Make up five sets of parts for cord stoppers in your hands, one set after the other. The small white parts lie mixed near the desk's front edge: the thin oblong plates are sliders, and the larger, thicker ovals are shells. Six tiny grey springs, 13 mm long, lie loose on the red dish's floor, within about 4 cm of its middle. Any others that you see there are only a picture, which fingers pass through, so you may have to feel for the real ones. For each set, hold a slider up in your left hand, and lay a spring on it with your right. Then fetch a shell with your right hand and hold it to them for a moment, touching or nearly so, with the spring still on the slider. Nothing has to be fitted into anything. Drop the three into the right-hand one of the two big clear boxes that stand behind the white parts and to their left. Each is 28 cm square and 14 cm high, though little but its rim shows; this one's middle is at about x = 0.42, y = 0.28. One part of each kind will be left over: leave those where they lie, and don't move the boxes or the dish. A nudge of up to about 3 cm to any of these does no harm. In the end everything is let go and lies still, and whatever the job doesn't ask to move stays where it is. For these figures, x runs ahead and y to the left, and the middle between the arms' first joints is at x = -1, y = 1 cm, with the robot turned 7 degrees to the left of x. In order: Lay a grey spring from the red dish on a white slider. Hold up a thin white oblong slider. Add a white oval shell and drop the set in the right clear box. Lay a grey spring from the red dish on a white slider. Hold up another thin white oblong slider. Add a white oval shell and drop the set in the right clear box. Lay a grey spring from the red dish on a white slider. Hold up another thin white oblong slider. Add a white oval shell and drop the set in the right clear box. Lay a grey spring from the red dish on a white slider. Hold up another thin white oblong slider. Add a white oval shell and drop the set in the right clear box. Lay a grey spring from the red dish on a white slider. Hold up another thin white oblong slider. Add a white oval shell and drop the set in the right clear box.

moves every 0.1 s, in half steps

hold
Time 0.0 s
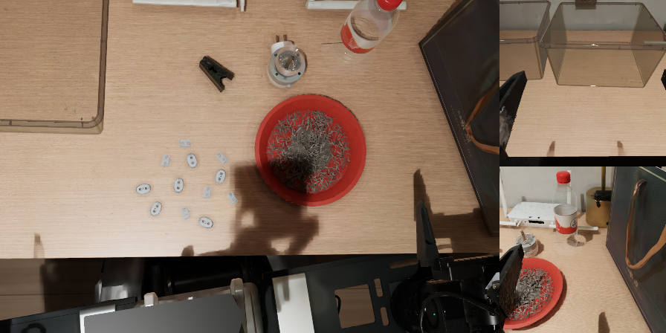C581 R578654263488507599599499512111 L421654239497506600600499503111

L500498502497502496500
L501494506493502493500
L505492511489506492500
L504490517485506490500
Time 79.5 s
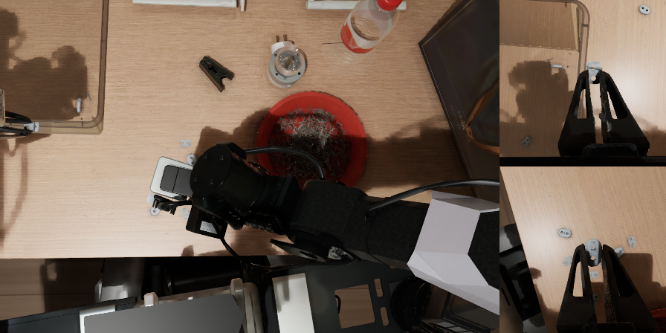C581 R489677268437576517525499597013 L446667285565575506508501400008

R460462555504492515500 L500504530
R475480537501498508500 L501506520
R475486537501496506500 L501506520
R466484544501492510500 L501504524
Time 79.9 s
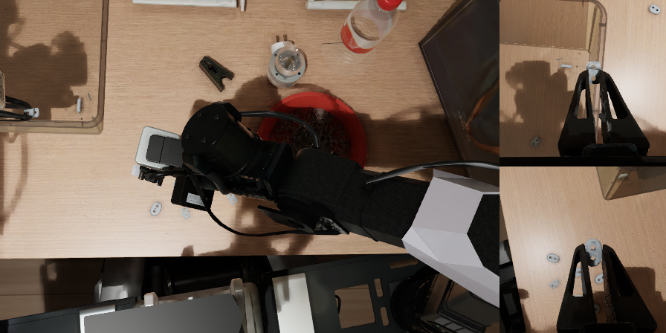C581 R482671276430570515520500598013 L446668290565575506508501400008

R458478559502494512500 L500506530
R474488541501496506500 L502506518
R473496539501496508500 L502508518
R461498547501492510500 L501506524
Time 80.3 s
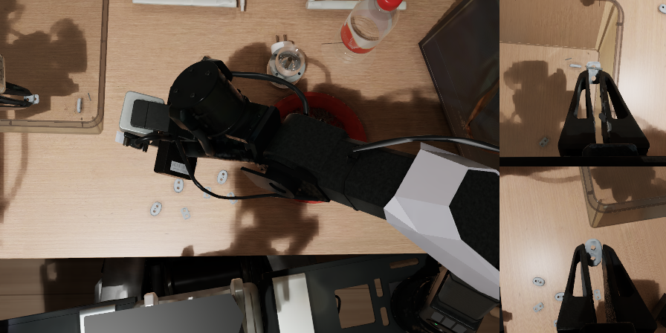C581 R476668285424564513516499599013 L445668294565576506509501400008

R455498563500492512500 L500506530
R470500542501496508500 L502506518
R469506538501496508500 L502508516
R456510541501492510500 L501508520
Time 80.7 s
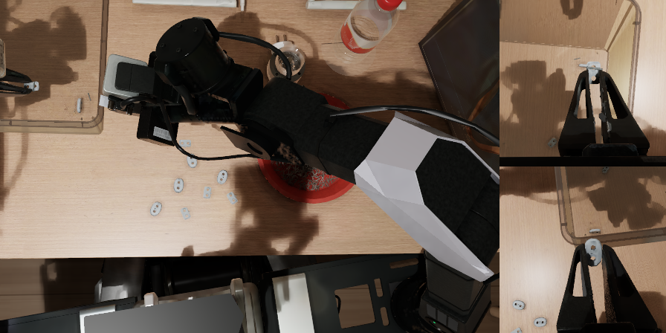C581 R470667293420559510513500599013 L445669298565576506509501400008

R447512549500492512500 L501508524
R467514538499496506500 L502508516
R468514526501498504500 L500508512
R466514516499496506500 L501506510
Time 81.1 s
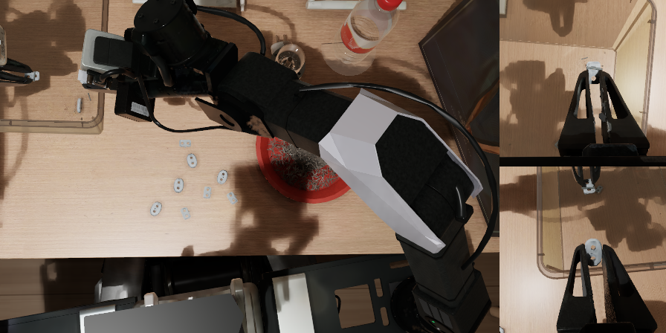C581 R462668300416554508509500600013 L445669301565576506509501400008

R464516513499494506500 L503504510
R470520510 L503504508
R477514509500498502500 L503504506
R483510506 L501504504
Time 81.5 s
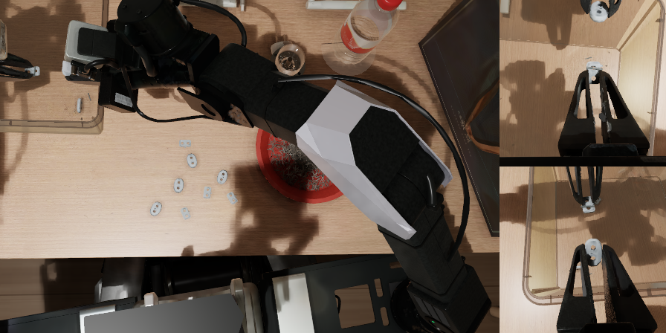C581 R456669303414551506507500600013 L445670303565576506509501400008

R486510502 L502504502
R486512500 L502504502
R486512500 L502504502
R484514498 L504502503
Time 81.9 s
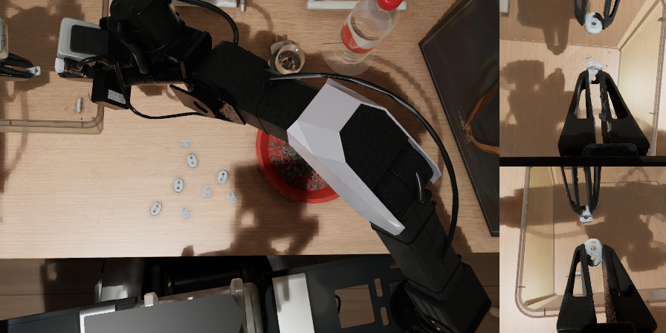C581 R454670304414550506507499600013 L445671303565576506509500400008

R486514498 L504502503
R492510499
R496508499
R498506498
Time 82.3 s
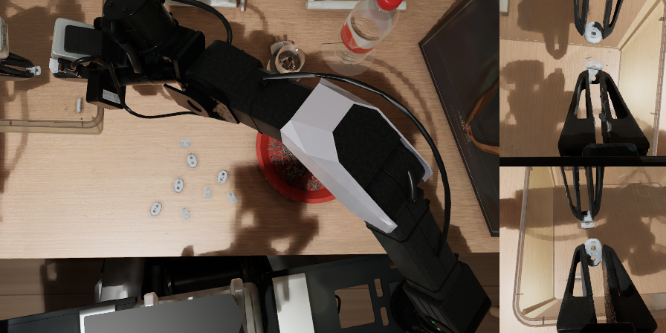C581 R452671304414550506506499600013 L445671304565576506509500400008

R498508498
R500508498
R500508498
R500506498
R500504498
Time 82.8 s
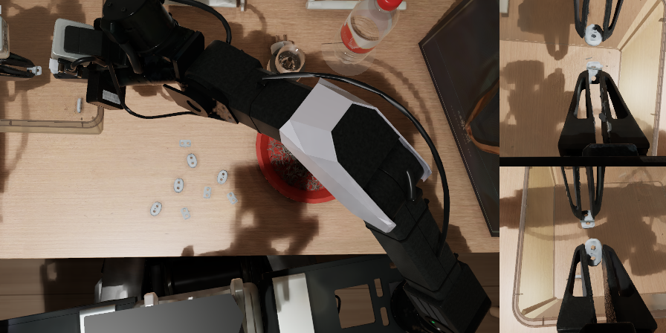C581 R452671304414550505506499600013 L445671304565576506508500400008

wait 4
R494502499
R488504498
R484506498
R484504498
R488502498
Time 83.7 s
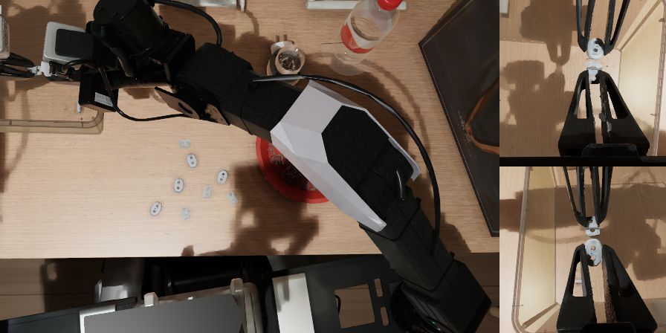C581 R449673303414551505506500600013 L445671304565576506508500400008

R494498499
hold
hold
hold
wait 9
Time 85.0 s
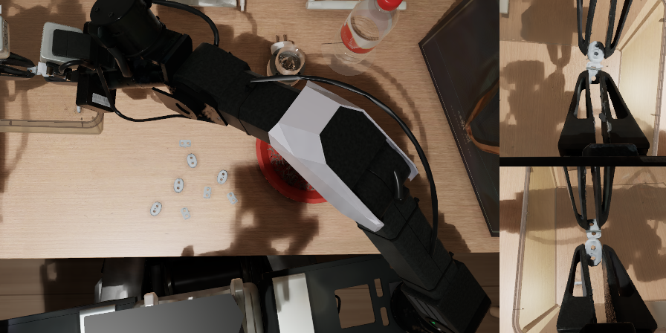C581 R449673303414551505506500600013 L445671304565576506508500400008

R500500500500500500514 L500500500500500500514
R500500500500500500511 L500500500500500500514
R500500500500500500506 L500500500500500500509
hold
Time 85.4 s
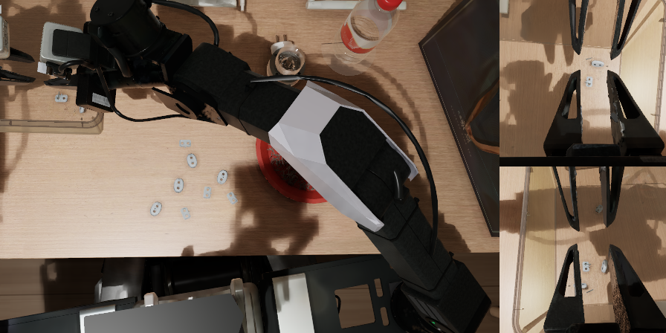C581 R449673303414551505506500600023 L445671304565575506508500400021

hold
hold
hold
hold
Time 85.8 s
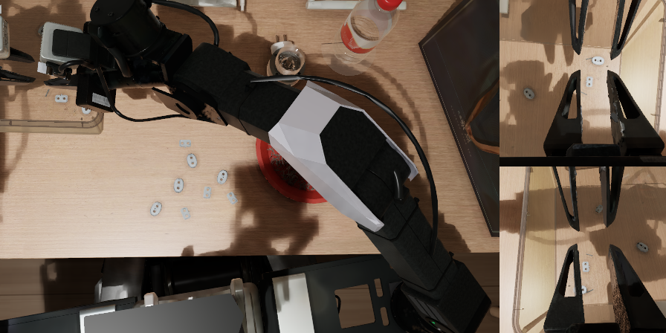C581 R449673303414551505506500600023 L445671304565575506508500400021

hold
hold
hold
R512496500499502494500 L497496490500508500500
R522490499500504486500 L493492479500516500500
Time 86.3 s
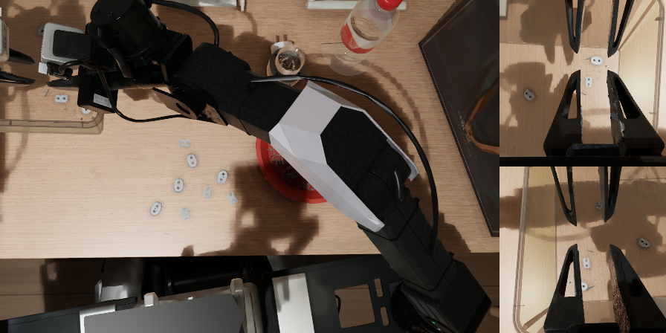C581 R450674303416554505507501600023 L445670302566575503504501400021

R545480498499508478500 L495486461498522502500
R561468496499510474500 L499482445498526502500
R571474493499510476500 L520484444500524500500
R575486496499508480500 L537488446500520500500
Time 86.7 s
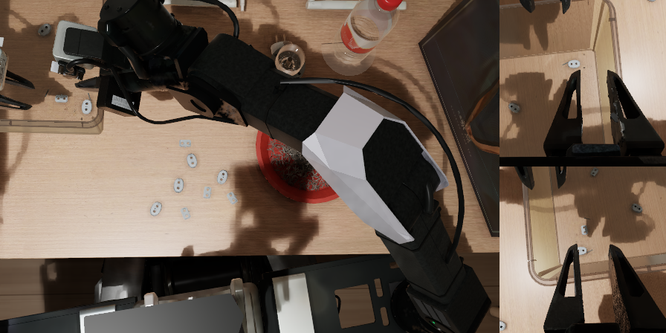C581 R459670302425566510513500599023 L445669294565575493490499401021

R580498492497508477500 L550488444500522500500
R555504497498506486500 L537490463502514500500
R553506495498504486500 L544496474502514500500
R565512495496506481500 L556504475502518500500
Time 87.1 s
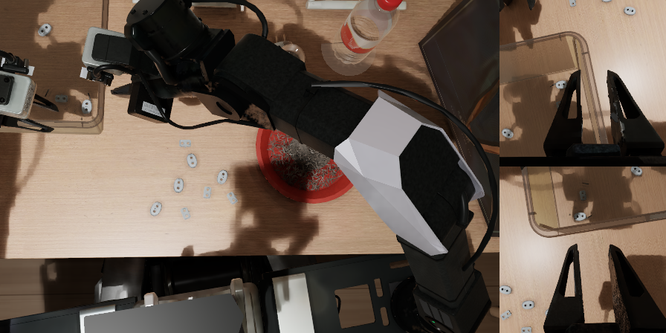C581 R473671300435576511517501599023 L454668287564575485478500402021

R579514494497508479500 L571508469500522500500
R551506497498506488500 L550506476500516500500
R551512495496506485506 L550510476500518500500
R563518494496506481506 L557516477500520502500
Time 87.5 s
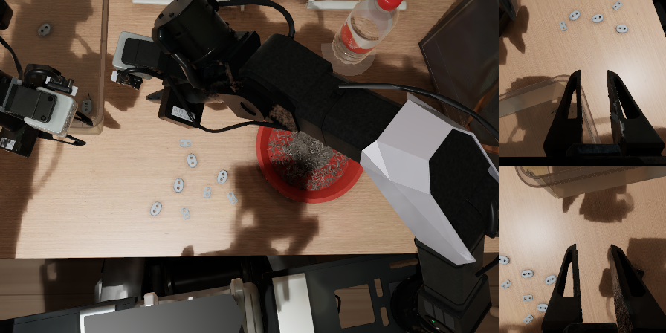C581 R482672299443581512521501598025 L463669283563575480469501405021

R580524492495508479500 L568522473500522502500
R553512497498506488500 L551518479498516500500
R551516495496506485500 L549520478498516500500
R562522492496506481500 L555526477500518502500
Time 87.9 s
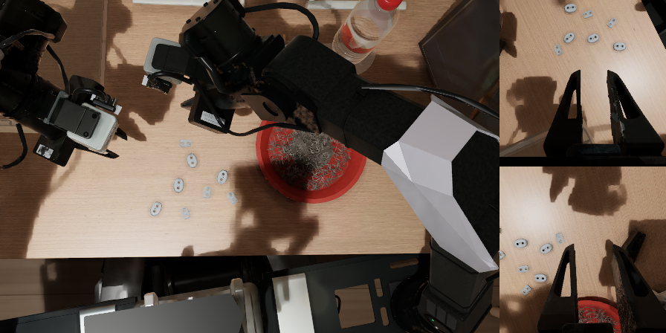C581 R495677298455588512526501597028 L474672279560575472457501410021

R576528490495506479500 L564532474500522502500
R551516495496504487500 L547524478498516500500
R549518494496506487500 L545528482498516500500
R561526494494508483500 L551534481500518502500
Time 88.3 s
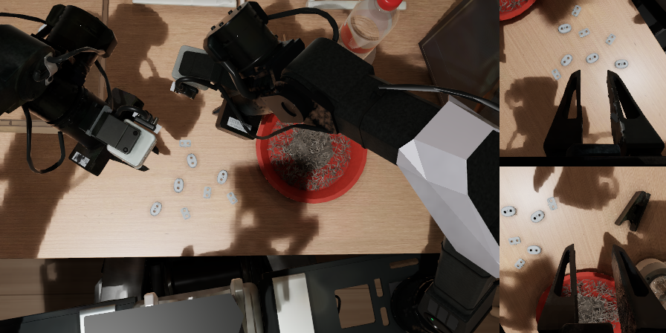C581 R506681296464593510530501596028 L484677275556575466448500415021

R574532492493508479500 L561540478500520502500
R551520495496504485500 L545530480498516502500
R547522494496504487506 L543534479498516500500
R557530493494506483506 L547542480500518500500
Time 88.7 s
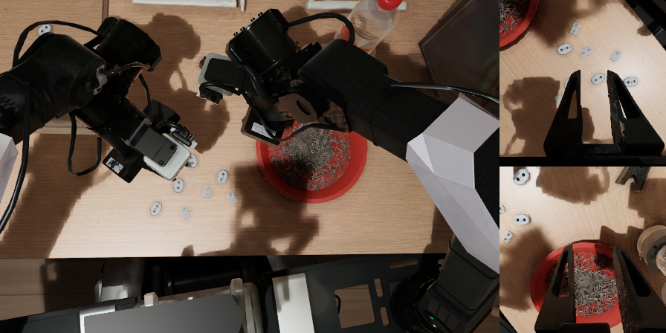C581 R517686295475597508533501594032 L493683272553575460439501421021

R572538491493510479500 L555548479500522502500
R547524494494506487500 L539538481498516502500
R545528494494504487500 L535544480498516502500
R551538495494506483500 L539552483500518502500
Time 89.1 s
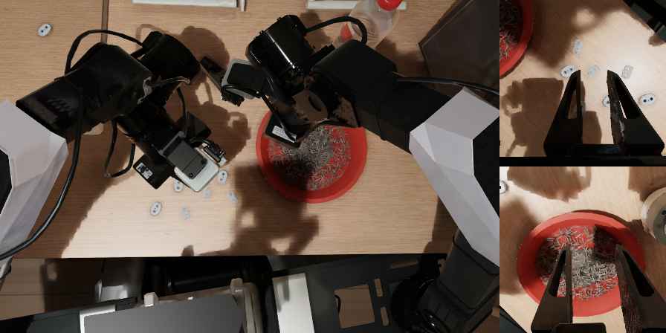C581 R525690294484599505537501593034 L500689269548575455431501427021

R562548492490508481500 L545558484500520502500
R543536492492506487500 L531548482497514504500
R531534494495504489500 L520548485496512503500
R525536497497504492500 L513544490498510502500
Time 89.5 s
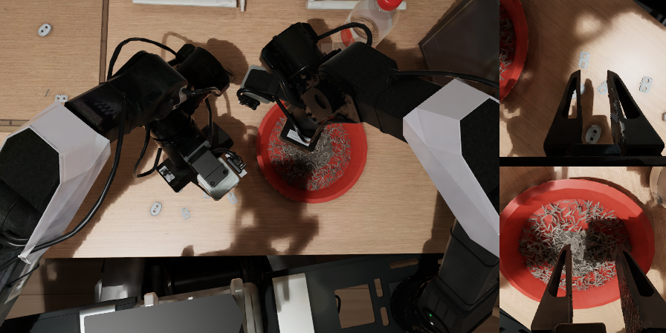C581 R534698293494600502541501591034 L506698267543575450424500435021

R525538495495502491500 L515540494500508502500
R523532495495502491500 L511536491500508502500
R519526496497502494500 L509530493500506502500
R512518498 L505522495
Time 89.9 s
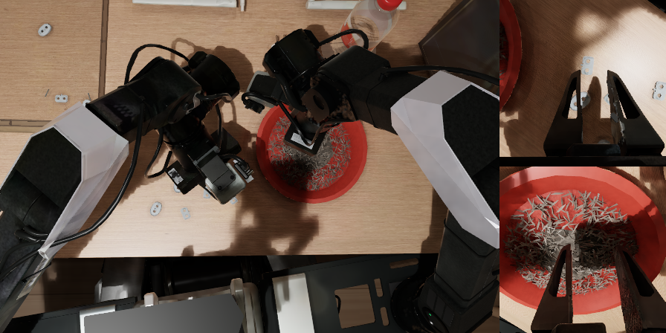C581 R537704292499600500542501591034 L508703266541575448422500438021

R510516499 L502516498
R506516499 L502516500
R506518499 L500518500
R506518499 L500518500
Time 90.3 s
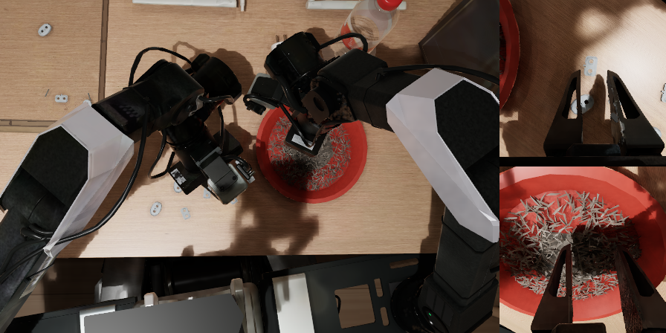C581 R538706292499600500543501590034 L509705266541575449422500438021

R506518499 L500518498
R506512499 L498512498
R504508497 L498506498
R504504499
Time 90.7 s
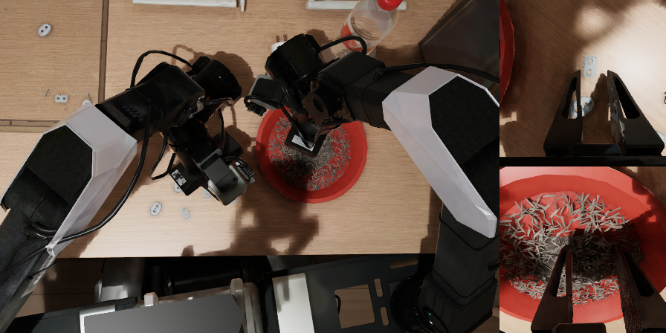C581 R538708292499600500543501590034 L509707266541575448422500438021

R502502498
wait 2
R502506500
R502512500
R502514500
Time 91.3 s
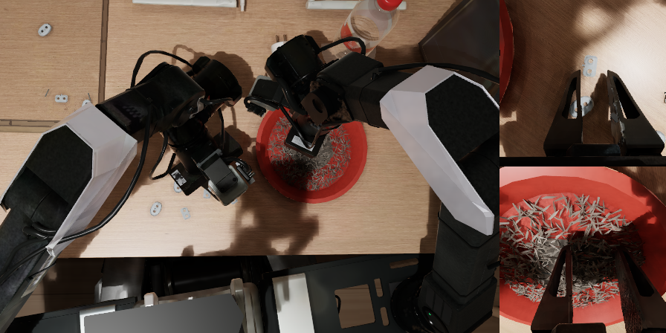C581 R538709292499600500543501590034 L509707266541576449422500438021

R502514498
R502514498
R500500500
hold
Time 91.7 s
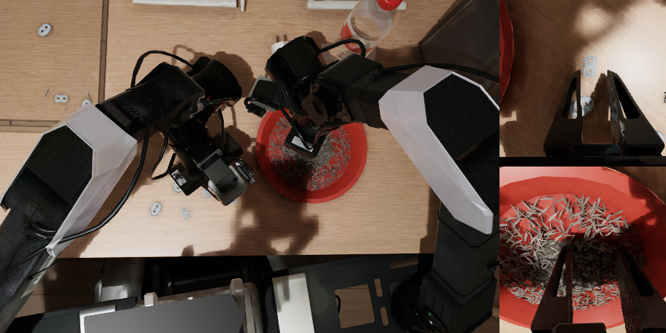C581 R538710292499600500543501590034 L509708266540576449421500438021

hold
hold
hold
L503506496
L505512493500502498500
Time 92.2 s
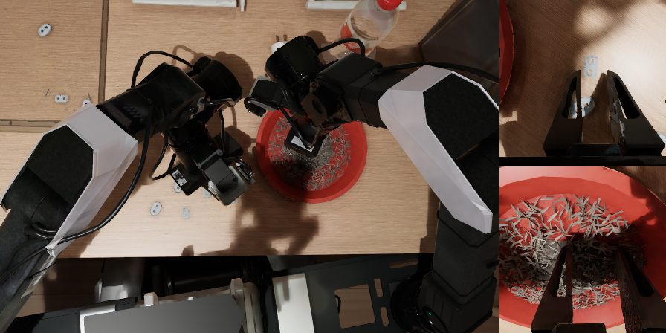C581 R538710292499600500543501590034 L509708266541576449421500438021

L505516491
L505514491
L503508492
R500502500502500500495 L501506496500500502495
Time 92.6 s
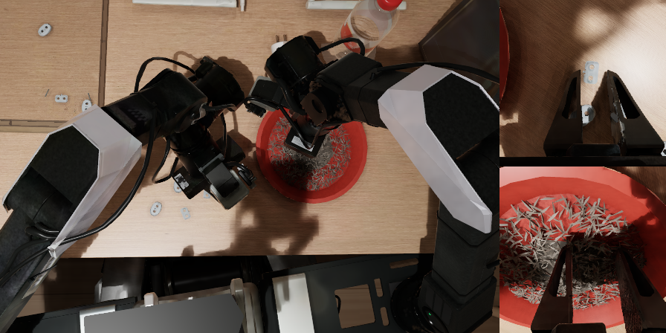C581 R538710292499600500543501590033 L510710265541575449421501439020

R500500500502500500495 L501506496500500502495
R500500498500500502491 L500506498500500502491
R500500498500500500491 L500506498500500500492
R500500500500500500491 L500504498500500500493
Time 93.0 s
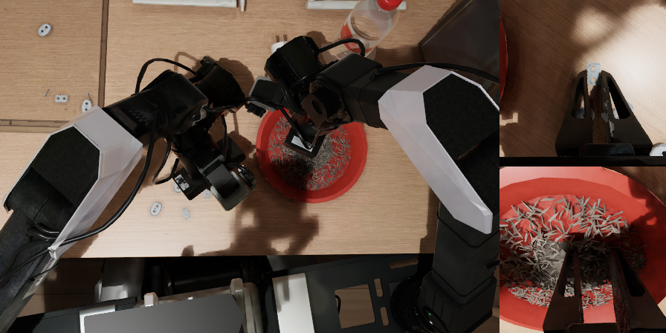C581 R538710292499600500542501591023 L510710264541575448421501439010

R500500500500500500491 L500504500500500500495
R500500500500500500491 L500504500500500500495
R500500500500500500491 L500504500500500500495
R500500500500500500493 L500504500500500500495
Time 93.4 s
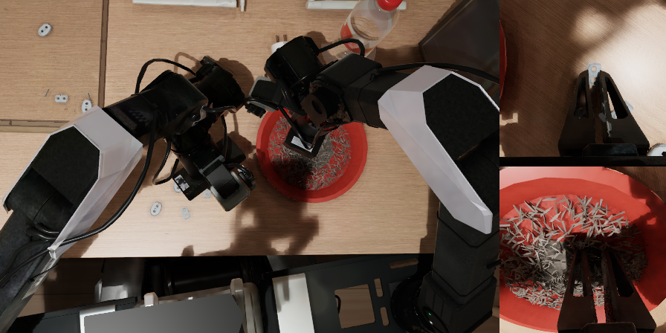C581 R538710292499600500542501591010 L510710264541575448421501439008

R500500500500500500495 L500504500500500500506
R502500500500500500495 L500504500
R502500502500500500495 L500504500
L500504500
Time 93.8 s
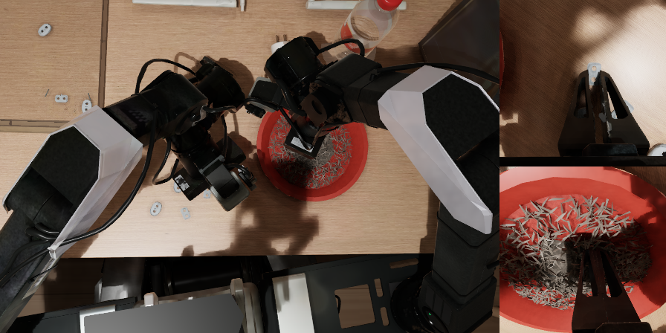C581 R538710292499600499542501591000 L510710264541575448421501439008

L498504500
L500504500
L500504500
R502492500 L498492500
R500484500 L498480500
R498486502 L498482500
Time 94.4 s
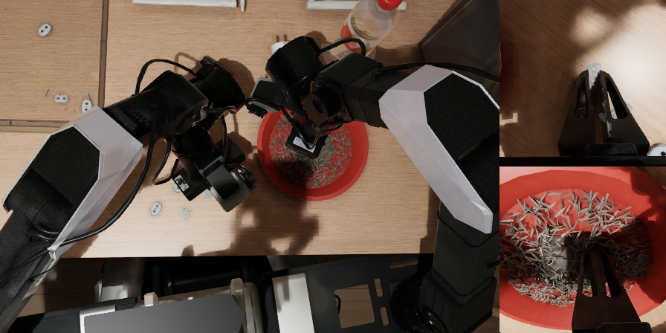C581 R539709292500600499542501591000 L510710264540575448421501439008

R496490501 L500484502
R496490501 L502486502
R496490501 L502488502
R496492501 L500488500
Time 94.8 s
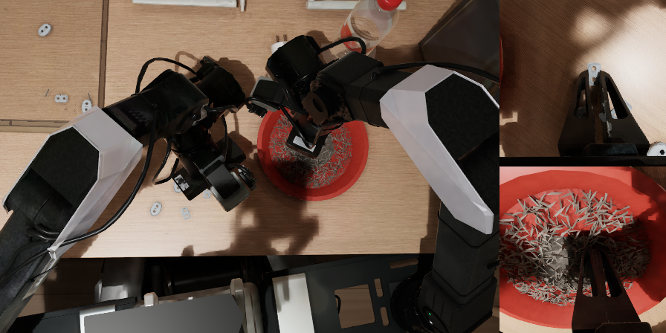C581 R539709292500600499543501590000 L510709264540576448421501439008

R496492501 L500488500
R496494499 L500492500
R496496499 L500494500
hold
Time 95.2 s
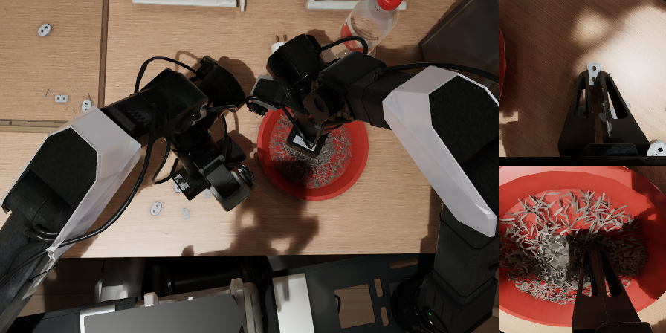C581 R539708292499600500543501590000 L510708264540576448421501439008

hold
hold
hold
R504500497500498500528
R511500493500494500528
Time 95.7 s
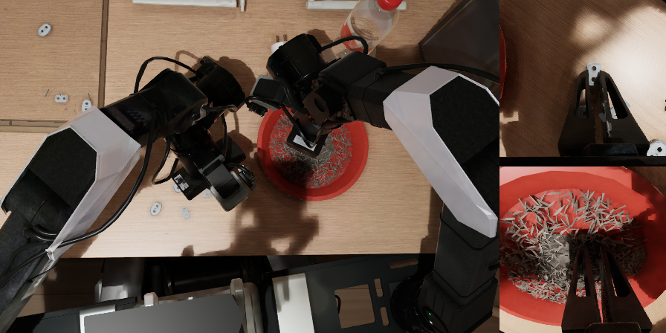C581 R539708292499600500541501591016 L510708264540576448421501439008

R515500492500492500519
R517502492498492498500
R517504492498494498500
R513502492498494500500
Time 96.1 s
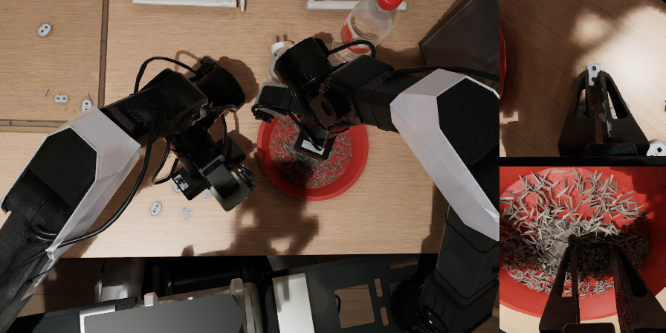C581 R541708291500600499537501593027 L510708264540576448421501439008

R509506495
R504512499
R502516498
R503518496
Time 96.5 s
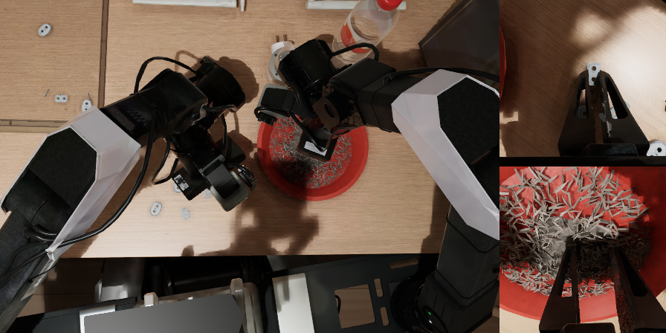C581 R542709291500600500535500594027 L510708264540576448421501439008

R503518496
R503518496
R500500500500500500500
hold
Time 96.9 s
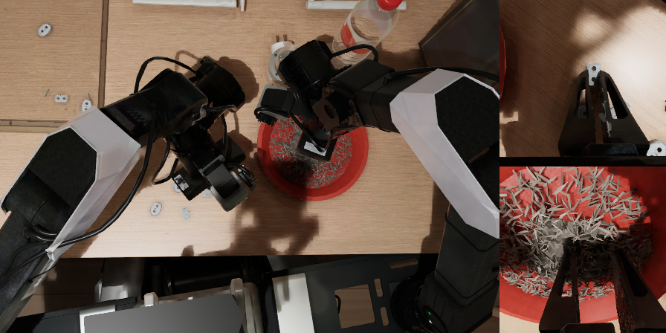C581 R542710291499600500535500594027 L510708264540576448421501439008

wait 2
R500502498500500500495
R500502500500500500495
R500502500500500500491
R500502500500500500491
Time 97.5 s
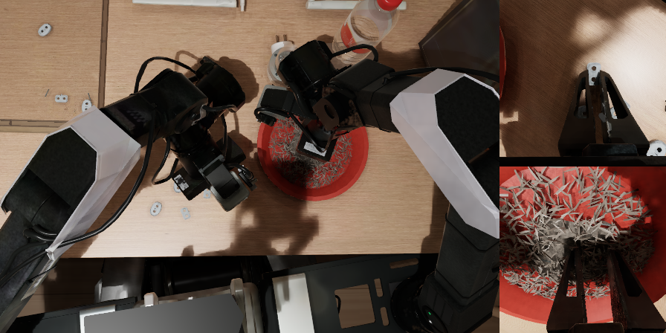C581 R542709291499600500535501594019 L510708264540576448421501439008

R500502498500500500491
R500502500500500500492
R500502500500500500493
R502502500500500500495
